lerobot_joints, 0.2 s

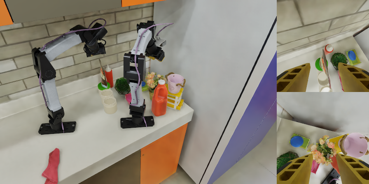R joints -21 78 95 -83 18 21, 238 -373 300, 25 -42 -87, -73 -67 11, 47. L joints -51 94 109 -73 -31 -51, 300 -12 322, 68 -3 -73, 9 -99 12, 55. Camera -742 -157 848, 77 -8 -63, -10 -99 1
{"right_j1.pos": -20.7, "right_j2.pos": 77.6, "right_j3.pos": 94.7, "right_j4.pos": -83.2, "right_j5.pos": 17.5, "right_j6.pos": 21.1, "right_grip.pos": 50, "left_j1.pos": -51.5, "left_j2.pos": 94.4, "left_j3.pos": 109.0, "left_j4.pos": -73.2, "left_j5.pos": -31.1, "left_j6.pos": -50.8, "left_grip.pos": 59}

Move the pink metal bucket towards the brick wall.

{"right_j1.pos": -25.1, "right_j2.pos": 81.4, "right_j3.pos": 94.2, "right_j4.pos": -83.6, "right_j5.pos": 28.7, "right_j6.pos": 38.1, "right_grip.pos": 49, "left_j1.pos": -54.8, "left_j2.pos": 104.4, "left_j3.pos": 116.9, "left_j4.pos": -82.1, "left_j5.pos": -33.9, "left_j6.pos": -61.3, "left_grip.pos": 59}
